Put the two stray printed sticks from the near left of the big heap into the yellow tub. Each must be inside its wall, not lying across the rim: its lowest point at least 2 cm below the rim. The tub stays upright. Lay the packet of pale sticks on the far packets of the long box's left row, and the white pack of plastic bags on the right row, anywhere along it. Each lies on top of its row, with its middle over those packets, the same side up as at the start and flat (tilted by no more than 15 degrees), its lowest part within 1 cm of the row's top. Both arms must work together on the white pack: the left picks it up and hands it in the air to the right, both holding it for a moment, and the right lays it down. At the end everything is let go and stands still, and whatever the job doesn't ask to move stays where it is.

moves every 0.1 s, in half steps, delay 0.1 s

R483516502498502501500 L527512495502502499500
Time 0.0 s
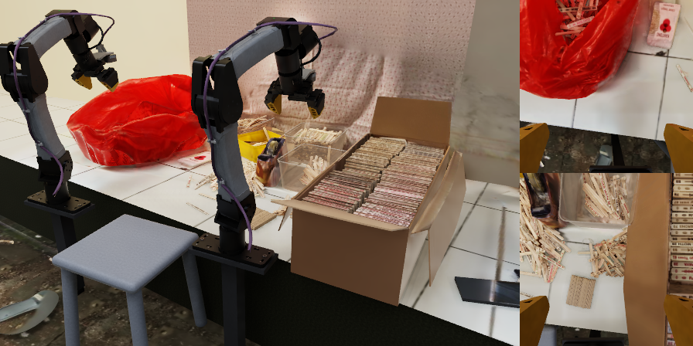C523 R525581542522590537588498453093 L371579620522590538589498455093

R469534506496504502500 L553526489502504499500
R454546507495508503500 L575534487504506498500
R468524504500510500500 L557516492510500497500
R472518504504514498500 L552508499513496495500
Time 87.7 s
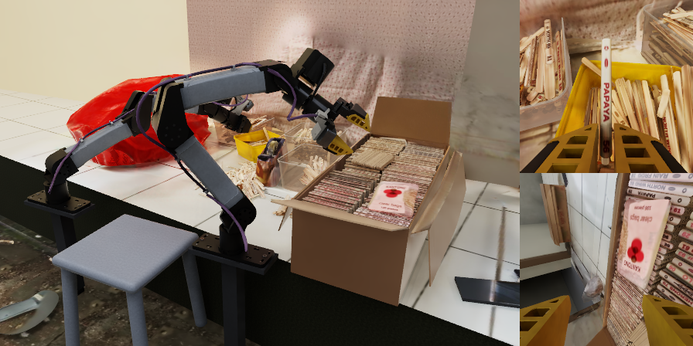C523 R557580485578556470448583519056 L492629669565552555564500424008

L513476495503514494493
L513476495502514492493
L513476495502514492493
L515476494502514492493
L513476495502514492493
L513476495502514492493
L513476495502514492493
L513476495502514492493
L513476495502514492493
L511476496503512494493
L511476499503508494493
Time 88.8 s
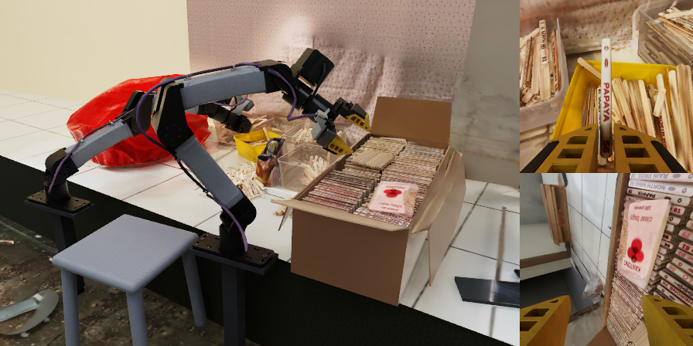C523 R557580485578556470448583519056 L493629668567552552562500421008

L508476502503504494493
L506476503503504494493
L505482504504502495493
L504486503
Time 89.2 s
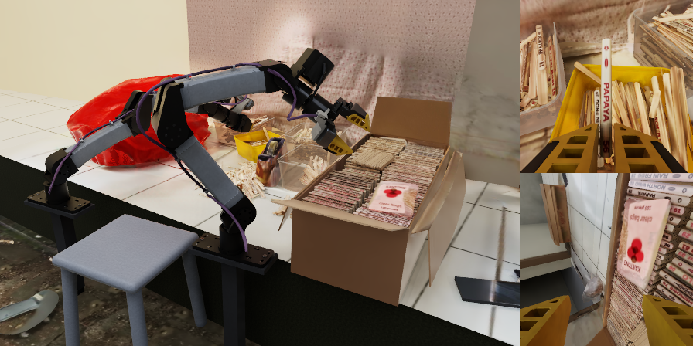C523 R557580485578556470448583519056 L494628668569551552561499420008

L504486503
L504486503
L504486503
L502492504501502497493
L502498504
L501502502
L501508502500502500493
L501514502
L500518500498502501493
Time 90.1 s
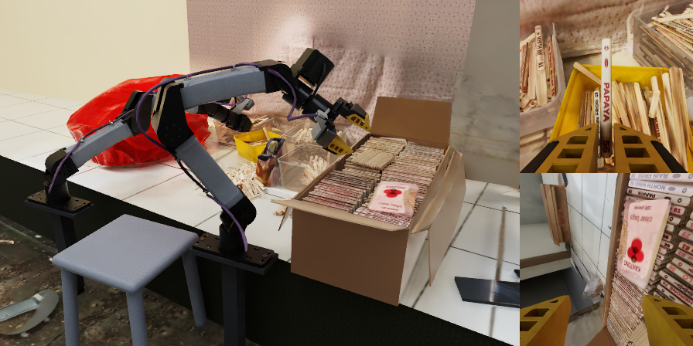C523 R557580485578556470448583519056 L494628668569551551560499420008

L498524501497500504493
L497530499
L497532499496500505493
L497538499494500506493
L497540499494500506493
L497540499494500506493
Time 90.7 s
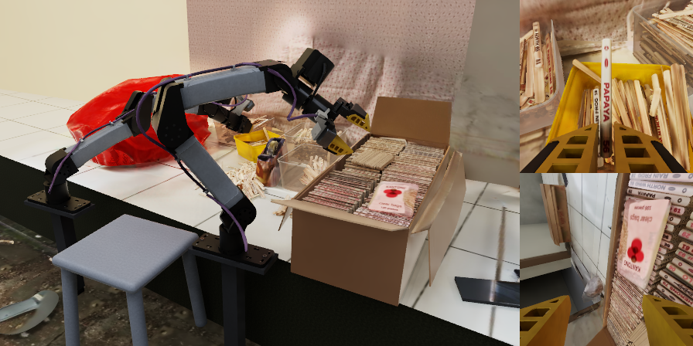C523 R557580485578556470448583519056 L494631668568553551560499420008

L496532497494500506493
L495526498496500505493
L495524498496500505493
L495530498494500506493
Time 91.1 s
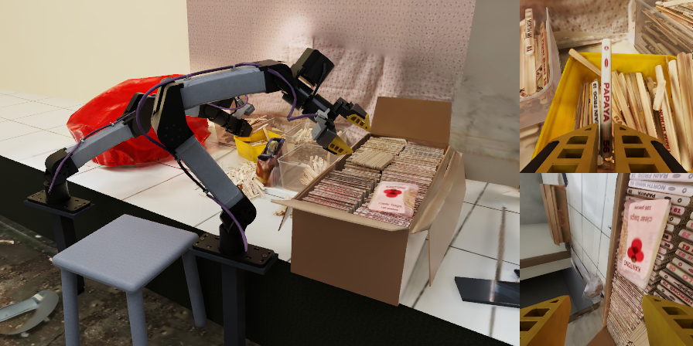C523 R557580485578556470448583519056 L494633667568554550560499420008

L494536497494500506493
L494538497493500508493
L494540497493500508493
L494546497493500508493
L494540497495500507493
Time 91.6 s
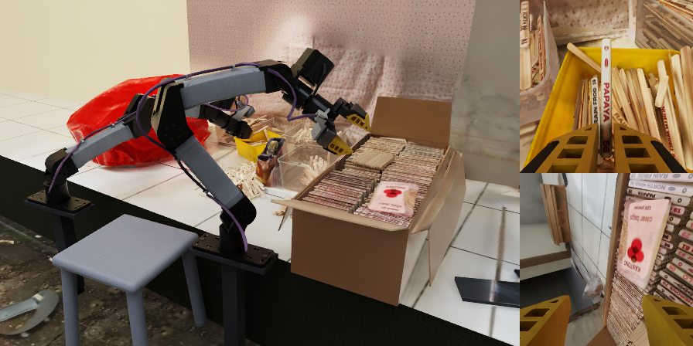C523 R557580485578556470448583519056 L493636667567556550560499420008

L494532497494500506493
L494532497494500506493
L494536497494500506493
L494542497495500507493
L493548495493500508493
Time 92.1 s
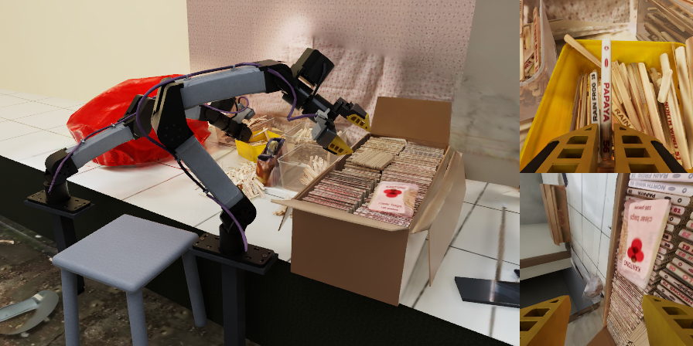C523 R557580485578556470448583519056 L493637667566556549560499420008

L493550495493500508493
L493548495493500508493
L493550495493500508493
L491554496493500508493
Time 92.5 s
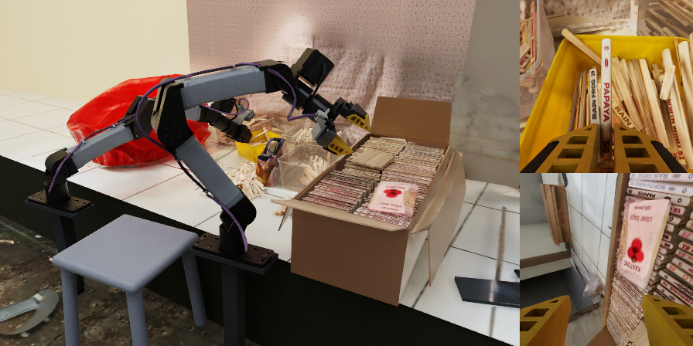C523 R557580485578556470448583519056 L493639667566557549560499420008

L491560496491500509493
L490566494491500509493
L490568494490500510493
L500500500500500500493
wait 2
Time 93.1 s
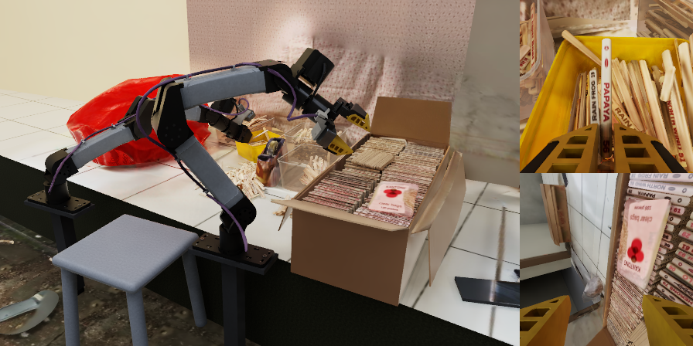C523 R557580485578556470448583519056 L493639667566556549560499420008

L499504498
L499504498498500501521
L500504500498500501521
L500504500498500501516
hold
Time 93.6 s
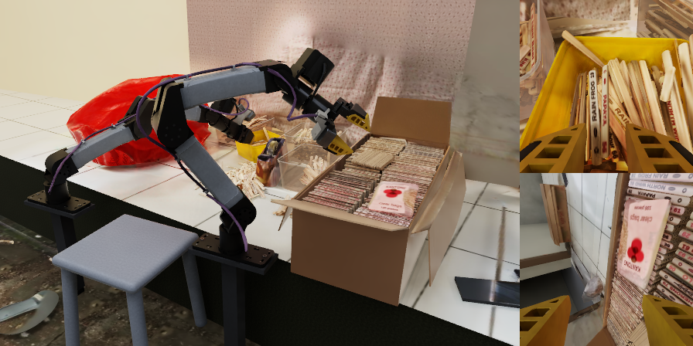C523 R557580485578556470448583519056 L494639667567556549560499420028

L499504498
L499506498
L500458500504500495500
L503408501509500488500
